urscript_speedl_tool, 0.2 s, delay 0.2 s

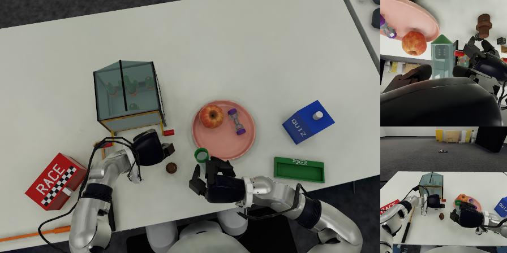R 35 623 95, -34 53 78, -89 7 -44, 33, tips -20 63 131, -21 101 125, -47 35 52. L -111 731 165, -1 93 36, 100 -2 7, 36, tips 21 62 133, 18 100 131, 49 36 55. Camera 755, 0 95 30, 100 0 0

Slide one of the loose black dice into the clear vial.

speedl(in_tool([0.000, 0.000, 0.000, 0.00, 0.00, 0.00]), a=5) # right
rq_move(255) # right
set_thumb([0.000, 0.000, 0.000]) # right
set_index([0.000, 0.000, 0.000]) # right
set_middle([0.000, 0.000, 0.000]) # right
speedl(in_tool([0.002, 0.001, -0.001, 0.00, 0.00, 0.00]), a=5) # left
rq_move(157) # left
set_thumb([0.000, 0.000, 0.000]) # left
set_index([0.000, 0.000, 0.000]) # left
set_middle([0.000, 0.000, 0.000]) # left
